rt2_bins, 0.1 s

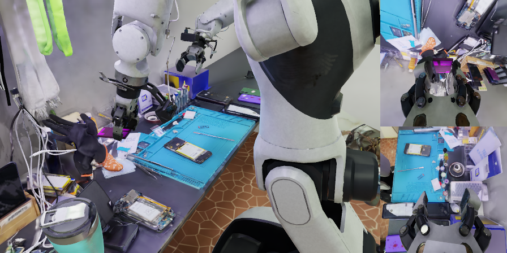R 441 -178 174, 0 76 -64, 100 0 0, 84. L 338 329 174, 24 10 -97, -35 93 0, 44. Camera -136 791 549, 44 -75 -49, -87 -50 0

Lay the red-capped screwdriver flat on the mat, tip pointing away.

0 129 128 124 128 128 128 165 128 128 128 128 128 128 184
